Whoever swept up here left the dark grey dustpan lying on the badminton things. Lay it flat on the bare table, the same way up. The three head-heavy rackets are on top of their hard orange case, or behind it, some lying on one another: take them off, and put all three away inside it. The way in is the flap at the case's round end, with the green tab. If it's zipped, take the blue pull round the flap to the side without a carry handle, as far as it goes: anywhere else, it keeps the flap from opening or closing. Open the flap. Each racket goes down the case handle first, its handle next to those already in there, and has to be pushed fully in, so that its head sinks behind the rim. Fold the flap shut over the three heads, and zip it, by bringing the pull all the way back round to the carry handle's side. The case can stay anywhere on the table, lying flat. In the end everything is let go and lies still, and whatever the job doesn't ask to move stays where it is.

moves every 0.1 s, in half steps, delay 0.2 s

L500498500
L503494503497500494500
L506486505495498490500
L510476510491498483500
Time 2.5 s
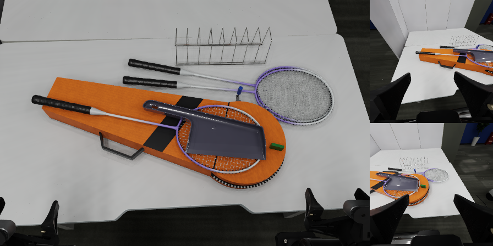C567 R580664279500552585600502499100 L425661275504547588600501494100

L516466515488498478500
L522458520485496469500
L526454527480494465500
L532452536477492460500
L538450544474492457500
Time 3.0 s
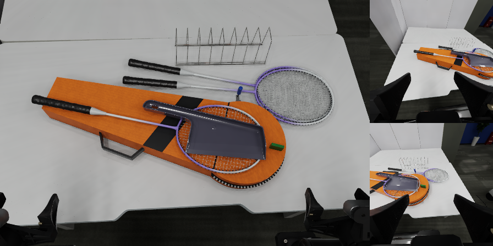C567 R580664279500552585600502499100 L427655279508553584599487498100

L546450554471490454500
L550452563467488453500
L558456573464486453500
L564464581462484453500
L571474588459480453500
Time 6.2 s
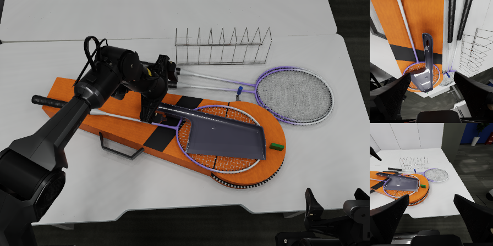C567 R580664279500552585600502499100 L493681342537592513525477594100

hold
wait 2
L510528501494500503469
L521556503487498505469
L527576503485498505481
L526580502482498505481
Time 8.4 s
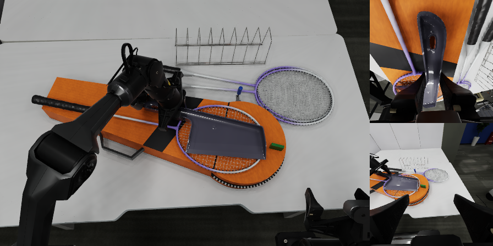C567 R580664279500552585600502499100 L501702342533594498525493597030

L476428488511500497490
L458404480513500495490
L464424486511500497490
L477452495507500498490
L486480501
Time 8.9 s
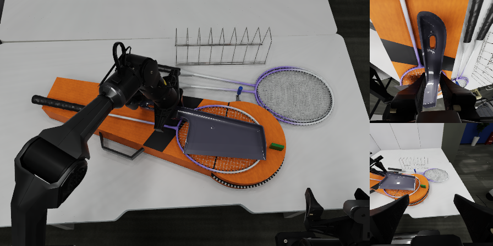C567 R580664279500552585600502499100 L497692339535594503525488596030

L489490500
L490490502
L490490502
L492490503
L494490503
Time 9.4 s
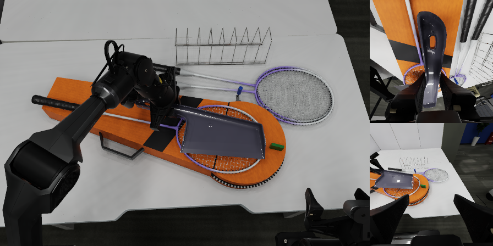C567 R580664279500552585600502499100 L496690339534594503525488596030

L499494501
hold
hold
hold
hold
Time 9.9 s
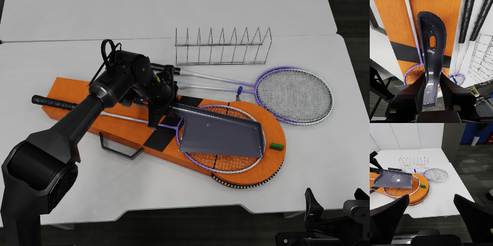C567 R580664279500552585600502499100 L496689339534594504525487596030

L473500488
L445502476
L427502473499498499490
L423500477
L426500477501494496490
L428500477501496496490
R500502530492500500500 L428500474501496496490
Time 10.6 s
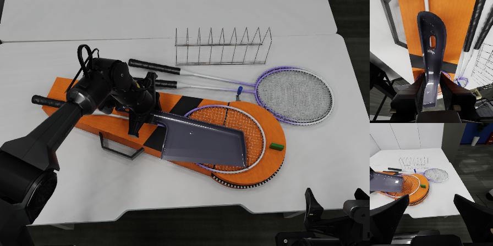C567 R580664279500552585600502499100 L481689332533594502525490596030

R502502559483500501500 L425502474
R501500581480500501500 L428502474
R500496591480500501500 L427502476501496496490
R503492593483500501500 L425504474
R503486593484500499500 L425504474
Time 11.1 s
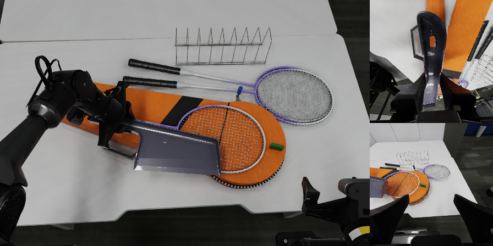C567 R579667289499564577600502500100 L464689326534594502523490597030

R500484585487500499500 L427504473500496497490
R493484575489500500500 L425504472
R488486568490502502500 L427504470
R484486564493494499493 L424508470499496499490
R478486562494486497494 L424512467
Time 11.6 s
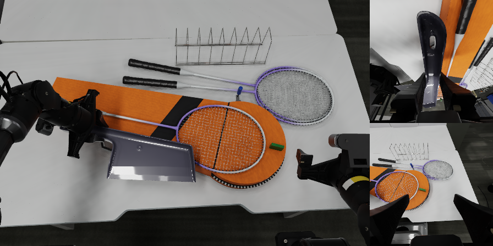C567 R578667303498574567600502500100 L448689321535594505521488597030

R474486558496478496500 L427514467494498497490
R464486554496472496492 L425520469494498497490
R458486551497470494492 L425524469494498497490
R457486550498470496500 L427526470494500497490
R454486547498470496492 L427532473494500497490
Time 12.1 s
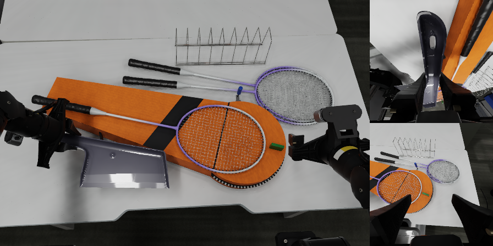C567 R573666313491579560599500515086 L431691315535594505518488598030

R449486546498470496492 L426538477491500497490
R449486543496470496500 L428544477491500497490
R448492539496472496493 L428550477489500498490
R446494534496472496493 L427552479489500498490
R446500529496472496500 L429552480491500497490
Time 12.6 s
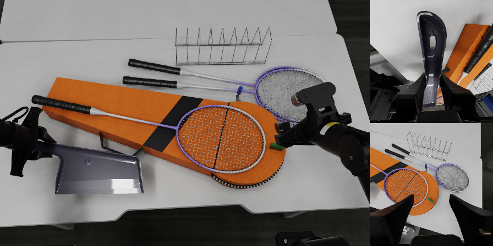C567 R564666321482583554594497535076 L415696312535594505516489598030

R436504528494468495493 L429552486493500499490
R426508527494464495494 L426550491
R419512528493462496491 L430560495496500499490
R416514528493462496493 L436568495
R415514527493462496490 L450574495
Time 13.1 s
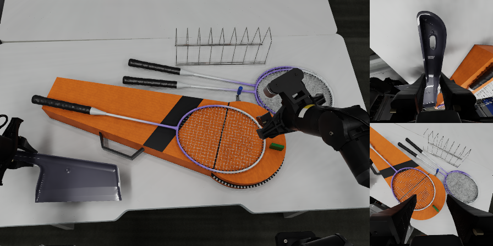C567 R551668327475586545583496556063 L400705309535593502515492599030

R415514527494460495493 L462574497
R416516523494460495491 L477560498
R416518517494462495494 L490546499
R417524507494464497492 L499536499
R417528502494464497494 L503536497
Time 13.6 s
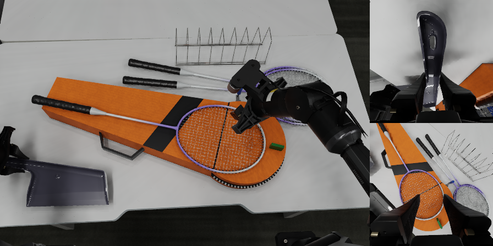C567 R534672332468589532564496576048 L392717309535594502515492599030

R418530497494464497491 L506528497
R416530496494464497494 L508522494496498496490
R416530496496466499492 L510516493494498495529
R415530495496466499494 L510514493494498495529
R430522495496472499494 L512484492497498494524
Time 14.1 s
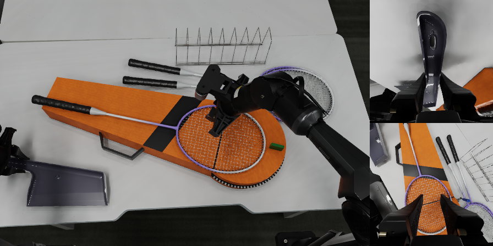C567 R518680332464591519543498590035 L391720309534594502516492598033

R448516498497478500500 L512454492503498494506
R462510497497484500500 L512432492505498494500
R473504500499490501500 L510442495
R476502499499492501500 L511450497507500496500
R479502499499492501500 L510458498510500495500
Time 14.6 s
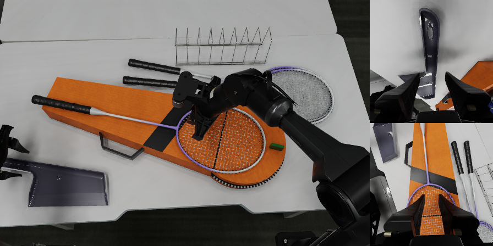C567 R508684331463592512529500596030 L393711309536593505516489598058

R479502499499492499500 L507458501511500497500
R482500499499492499500 L508466500511500497500
R484500499 L511474497508500497500
R489500500 L510480495507500496500
R490500502499496501500 L510482495504502496500
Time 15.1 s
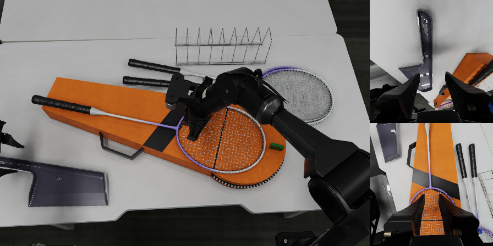C567 R504685331463592509525500597030 L394703310536592513514481597058

R490498502 L510484495504502496500
R490498502500496500500 L508484497504502496500
R490498502 L508484497506500497500
R492498500 L507490496
R494498500 L506496497
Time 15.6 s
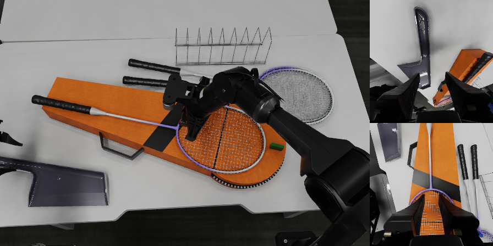C567 R503686331463593508523500597030 L395699310538591516514477596058

R496496502 L504502496
R496496502 L504502496
R497496500 L506502497
L507504496
L506502497
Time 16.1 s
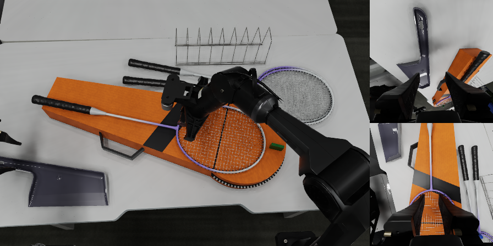C567 R502686331463592508523500597030 L395698310537591518514476596058

L503502497
hold
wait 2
R479522505499498501495
R461544510499498501495
R447560513
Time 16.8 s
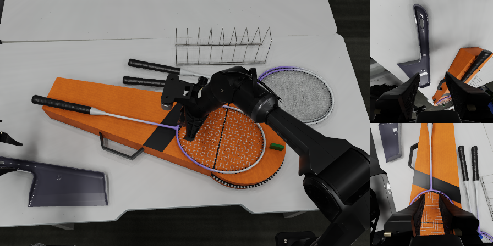C567 R502686331463593508522501597027 L395699309538591517514476596058

R441564516503498503500
R438560519
R450552519
R461544516
R474536514
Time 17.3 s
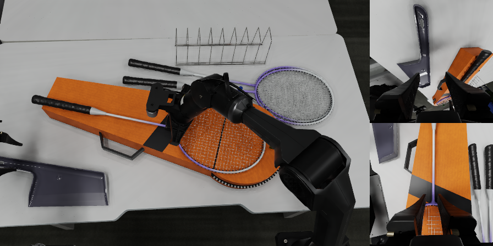C567 R492700332464593505519502598025 L395699309538591517514476596058

R479532513
R486520512
R490508510
R495502509503500503474
R496504507501500501474
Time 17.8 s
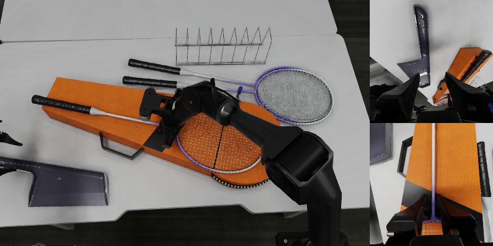C567 R488706333463593506520502598025 L395699309538591517514476596058

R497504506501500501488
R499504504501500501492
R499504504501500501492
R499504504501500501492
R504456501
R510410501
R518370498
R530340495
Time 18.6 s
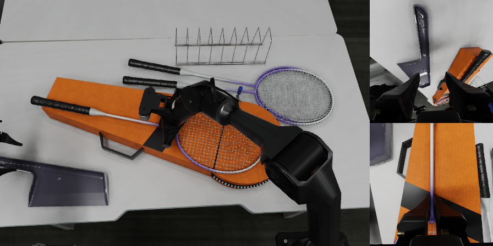C567 R488704334462592506519501598008 L395699309538591517514476596058

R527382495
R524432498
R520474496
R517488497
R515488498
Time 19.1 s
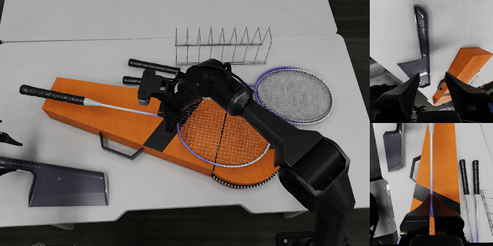C567 R489685334461592507519501598000 L395699309538591517514476596058

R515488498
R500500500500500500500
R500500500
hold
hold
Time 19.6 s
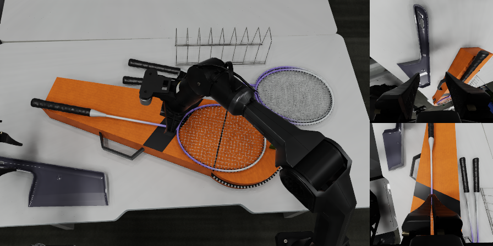C567 R490684333462592506519501598000 L395699309538591517514476596058

R497506500500500500524
R497514500500500500524
R494518500500500500516
R494522500
R493526502
R494530500
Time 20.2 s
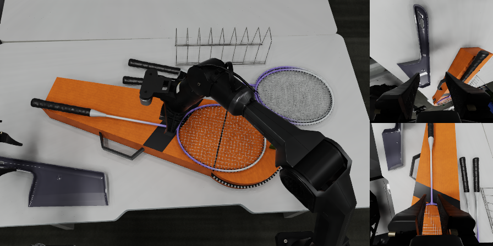C567 R490685334462592507520501598023 L395699309538591517514476596058

R493532499
R491530497
R490530499
R490530499
R491530497
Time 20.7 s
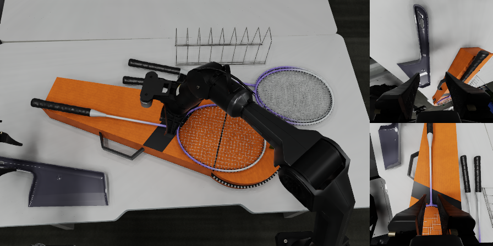C567 R490689334462592507520501598023 L395699309538591517514476596058

R491530497
R491530497
R491528497
R491526497
R490526496
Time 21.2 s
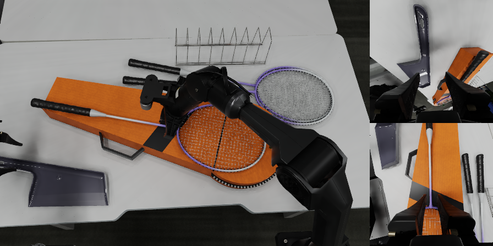C567 R490692334462592507520501598023 L395699309538591517514476596058

R490528496
R490530496
R488530495
R488530495
R488530495
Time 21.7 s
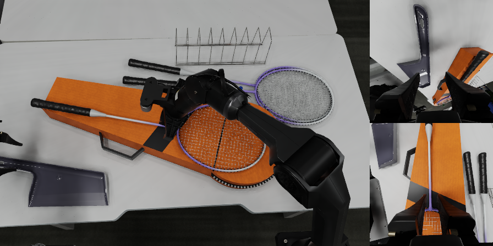C567 R490696335462592507520501598023 L395699309538591517514476596058

R488530495
R488530495
R488530495
R490528493
R491528495
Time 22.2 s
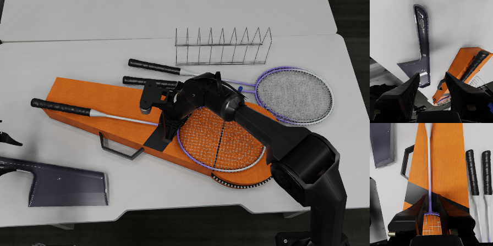C567 R489700335462592507520501598023 L395699309538591517514476596058

R491528495
R491528495
R491524495
R493524493
R493526493
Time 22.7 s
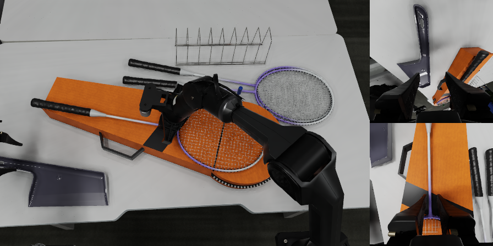C567 R489703335462592507520501598023 L395699309538591517514476596058

R493524493
R493524493
R493526493
R493526493
R493526493
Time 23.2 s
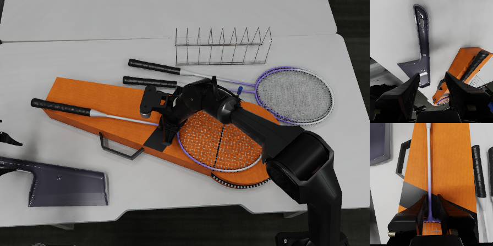C567 R488705335462592507520501598023 L395699309538591517514476596058

R494524492
R500500500
R500500500500500500500
hold
R497502497
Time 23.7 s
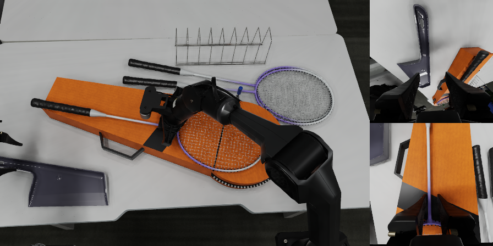C567 R488706335461592507520500598023 L395699309538591517514476596058

R497502497
R498508493
R498512490499498499500
R498514490
R498512490497500497476
R498512490497500497476
R500512492499500499490
R500512492499498499492
R500512492499498499492
R498512493499500499492
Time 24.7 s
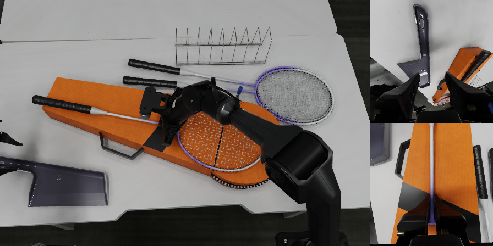C567 R488706335461592508520500598008 L395699309538591517514476596058

R498512493
R500510494
R500510494
R500510494
R500510494
R500510494
R500510494
R500510494
R500498494
R498486496
R498476496
R500466497
R507432498
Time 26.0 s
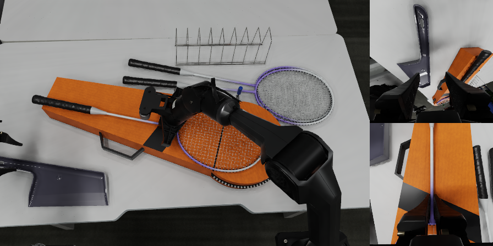C567 R487706334461592508521501598008 L395699309538591517514476596058

R515402498
R520378499
R521364503
R514398508506500503492
R510434510
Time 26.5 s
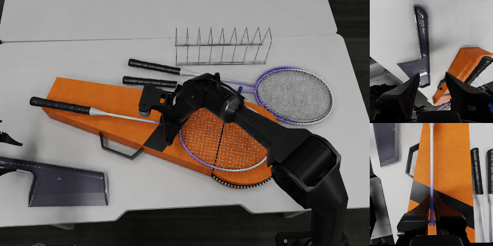C567 R490693332463593504519503598008 L395699309538591517514476596058

R509464511
R508472512
R505472513
R505472513
R505476513
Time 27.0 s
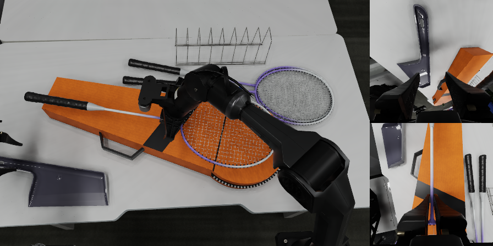C567 R490688331464593504518502598008 L395699309538591517514476596058

R503482508
R502490504
R500496500
hold
hold
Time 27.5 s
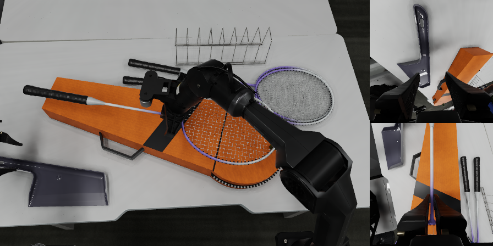C567 R491685333463593506519501598008 L395699309538591517514476596058

hold
R530500503499510501492
R560500506499520501492
R580504508500528500492
R584506513501532501492
R585506514501532501492
R584506515501530501492
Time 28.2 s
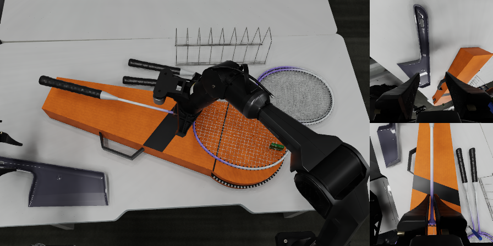C567 R502684333464593510531502595008 L395699309538591517514476596058

R585506514501530501492
R585508514503532500492
R584508513503530500492
R585508514503530500492
R588508514501530501492
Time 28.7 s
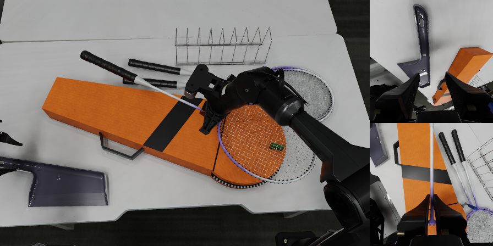C567 R520684335467593518550501586008 L395699309538591517514476596058

R585508514501530501492
R587508512501532501492
R587506512503532500492
R585508511501530499492
R587508512501530499492
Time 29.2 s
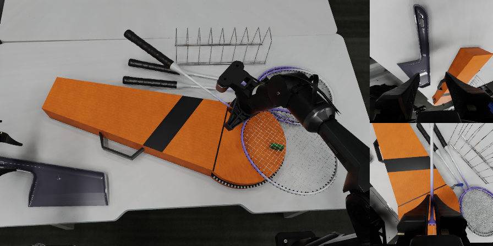C567 R538684337471592525567501574008 L395699309538591517514476596058

R588508511501530499492
R588508511501530501492
R588508511501530501492
R588508511501530499492
R585508511501530499492
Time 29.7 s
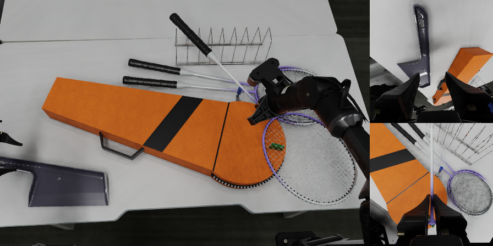C567 R556684338477593530582501558008 L395699309538591517514476596058

R585510511501530499492
R588510511500530500492
R588510511500530500492
R589508510501530501492
R589508510501530499492
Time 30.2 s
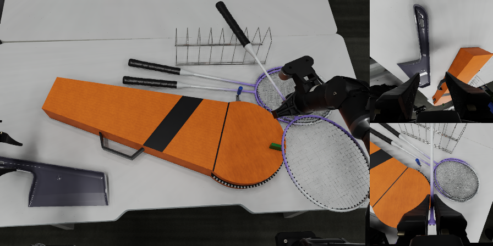C567 R573684340484593534592501539008 L395699309538591517514476596058

R587508512501530499492
R588508514501530499492
R591508517501530499492
R590508518503530500492
R588512517503530500492
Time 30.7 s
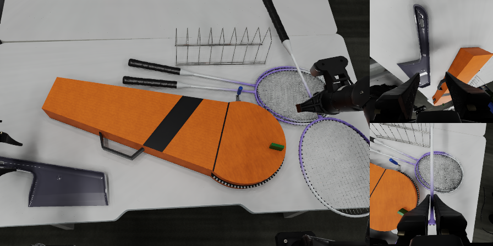C567 R591684341492593536598501519008 L395699309538591517514476596058

R588516517501532499492
R586530517501530499492
R583542517501526499492
R573558516501516499492
R563570515501508499492
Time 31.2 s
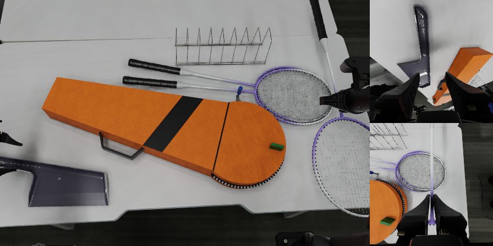C567 R608688342500593537600501498008 L395699309538591517514476596058

R549580512
R537590510
R530594506
R526596505
R527596503
